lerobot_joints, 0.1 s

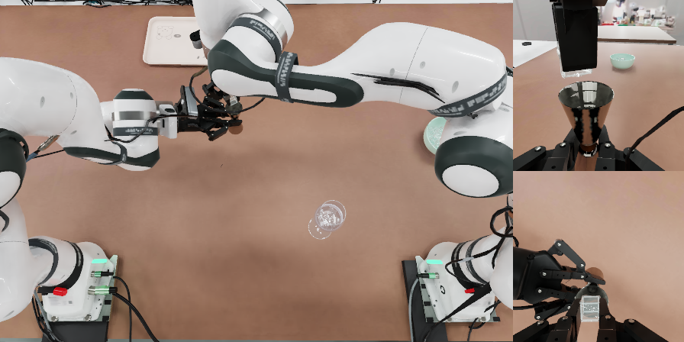R joints 47 37 14 -67 -9 103 32, 401 87 272, 0 -1 -100, 50 -87 1, 22. L joints -69 14 33 -143 -127 123 153, 396 82 172, 18 -92 -34, -98 -19 0, 24. Camera -78 15 1020, 35 1 -94, 0 -100 -1
{"right_j1.pos": 47.1, "right_j2.pos": 36.9, "right_j3.pos": 14.2, "right_j4.pos": -67.2, "right_j5.pos": -8.8, "right_j6.pos": 103.4, "right_j7.pos": 31.6, "right_grip.pos": 25, "left_j1.pos": -69.4, "left_j2.pos": 13.8, "left_j3.pos": 33.0, "left_j4.pos": -142.6, "left_j5.pos": -127.2, "left_j6.pos": 122.8, "left_j7.pos": 153.3, "left_grip.pos": 27}

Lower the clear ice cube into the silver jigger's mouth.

{"right_j1.pos": 46.8, "right_j2.pos": 36.1, "right_j3.pos": 14.4, "right_j4.pos": -68.3, "right_j5.pos": -8.4, "right_j6.pos": 103.6, "right_j7.pos": 31.2, "right_grip.pos": 0, "left_j1.pos": -69.4, "left_j2.pos": 13.8, "left_j3.pos": 33.0, "left_j4.pos": -142.6, "left_j5.pos": -127.2, "left_j6.pos": 122.8, "left_j7.pos": 153.3, "left_grip.pos": 0}
